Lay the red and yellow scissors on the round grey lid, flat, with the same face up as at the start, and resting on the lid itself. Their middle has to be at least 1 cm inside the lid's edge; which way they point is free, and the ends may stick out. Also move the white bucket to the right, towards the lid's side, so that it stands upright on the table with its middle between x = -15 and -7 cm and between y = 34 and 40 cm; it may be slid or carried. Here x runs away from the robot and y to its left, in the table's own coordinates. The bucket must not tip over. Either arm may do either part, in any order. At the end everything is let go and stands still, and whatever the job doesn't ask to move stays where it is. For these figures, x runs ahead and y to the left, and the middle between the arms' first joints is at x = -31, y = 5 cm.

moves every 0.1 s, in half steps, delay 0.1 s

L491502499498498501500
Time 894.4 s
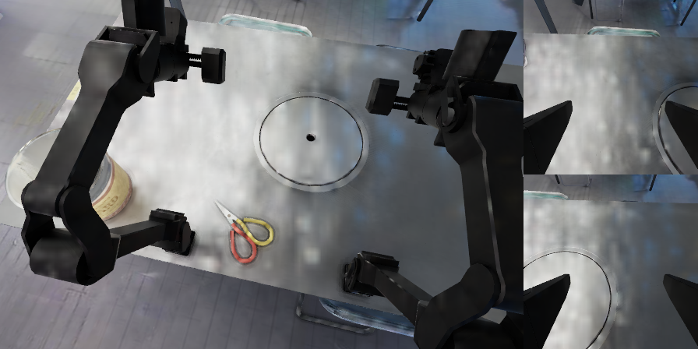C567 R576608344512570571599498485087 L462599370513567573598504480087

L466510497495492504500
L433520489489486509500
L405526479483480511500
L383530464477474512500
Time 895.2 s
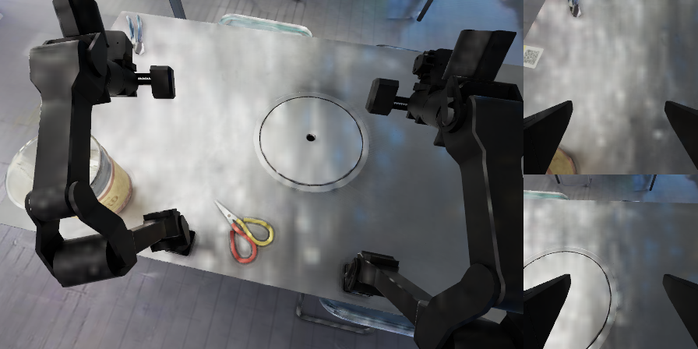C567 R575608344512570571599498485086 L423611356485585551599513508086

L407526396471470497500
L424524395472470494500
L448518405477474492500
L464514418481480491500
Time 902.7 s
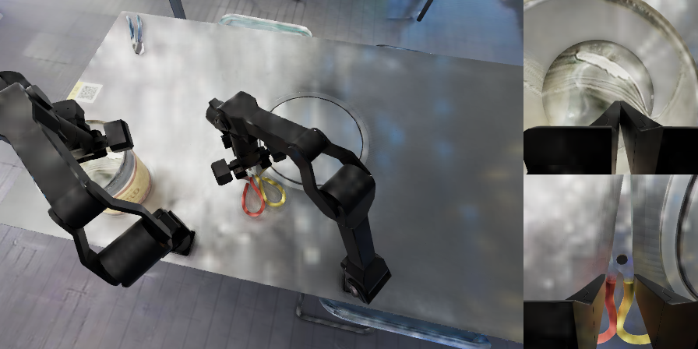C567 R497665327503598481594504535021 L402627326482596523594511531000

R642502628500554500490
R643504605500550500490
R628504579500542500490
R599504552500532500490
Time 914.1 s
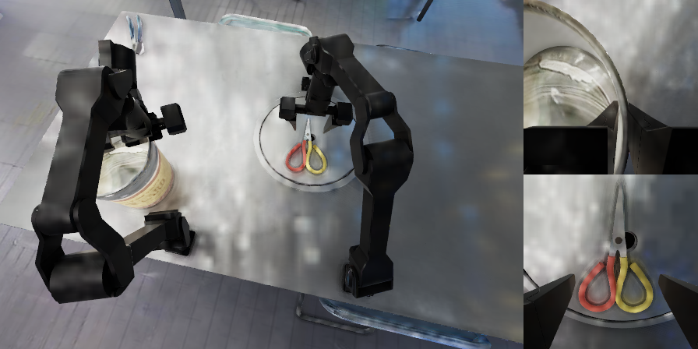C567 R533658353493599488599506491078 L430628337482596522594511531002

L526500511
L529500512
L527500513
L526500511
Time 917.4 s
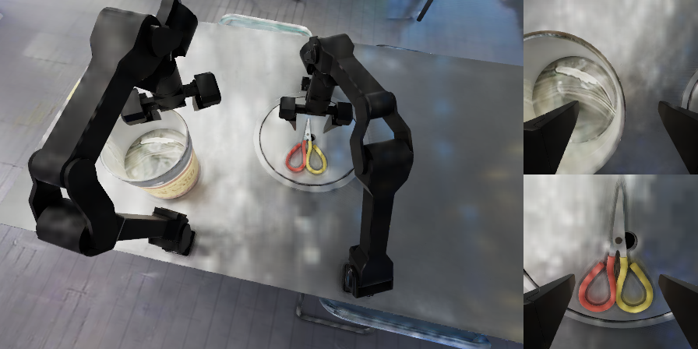C567 R533658353493599488599506491078 L449615345481596523594511531074

hold
hold
hold
hold
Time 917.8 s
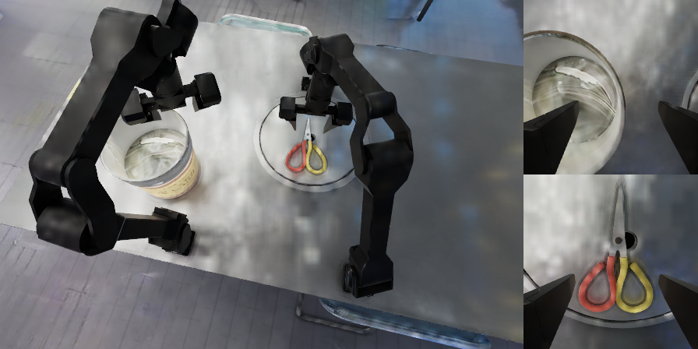C567 R533658353493599488599506491078 L449615345481596522594511531074

hold
hold
hold
hold
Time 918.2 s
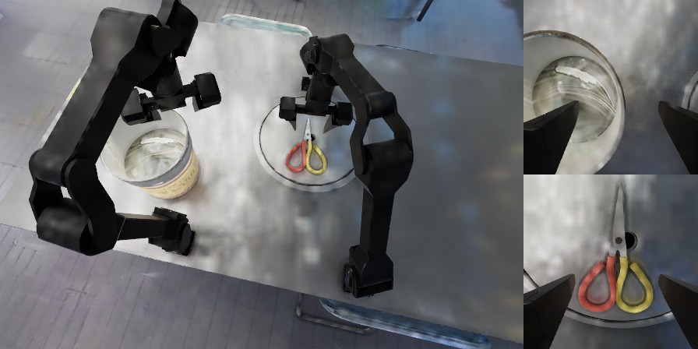C567 R533658353493599488599506491078 L449615345481596522594511531074

hold
hold
hold
hold
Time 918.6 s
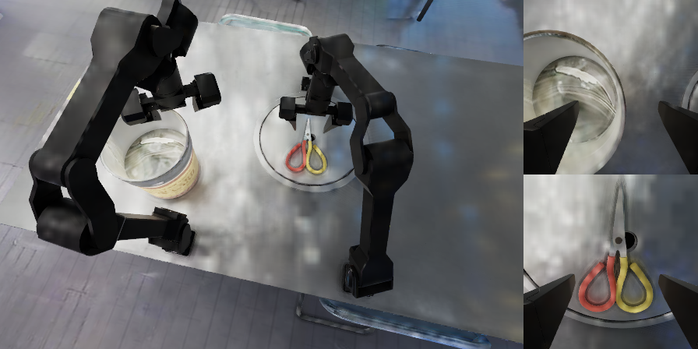C567 R533658353493599488599506491078 L449615345481596522594511531074

done
